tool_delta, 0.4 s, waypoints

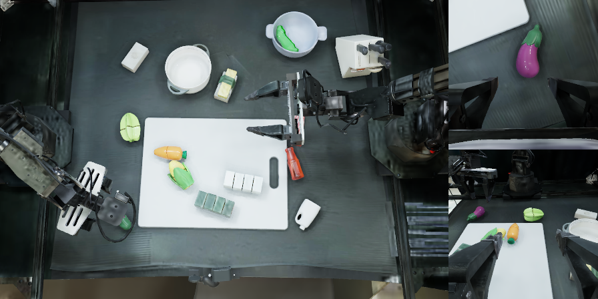R 49 869 301, -99 10 -3, -3 3 100, 61. L -287 976 117, 17 98 -9, -36 -3 -93, 61. Camera 1048, -1 97 25, 100 1 0

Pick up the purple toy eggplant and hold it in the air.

R511497507500507497500 L502511505502495505500
